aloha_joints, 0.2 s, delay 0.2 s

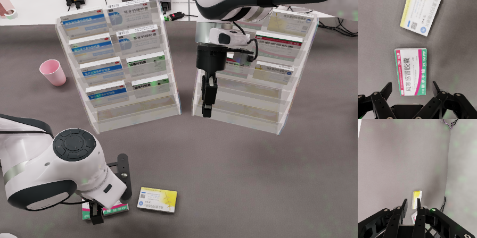R joints 26 34 18 -86 20 91 131, 349 -52 218, -65 8 -76, -76 0 65, 25. L joints -11 -3 -51 -164 1 153 15, 154 261 52, -5 17 -98, -98 -22 1, 89. Camera -23 2 799, 52 3 -86, 0 -100 -4
[-0.184, -0.045, -0.885, -2.865, 0.019, 2.665, 0.265, 1.00, 0.456, 0.592, 0.315, -1.501, 0.351, 1.596, 2.290, 0.28]

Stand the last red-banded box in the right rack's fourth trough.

[-0.188, -0.080, -0.898, -2.880, -0.009, 2.665, 0.275, 1.00, 0.456, 0.592, 0.315, -1.502, 0.351, 1.596, 2.290, 0.29]
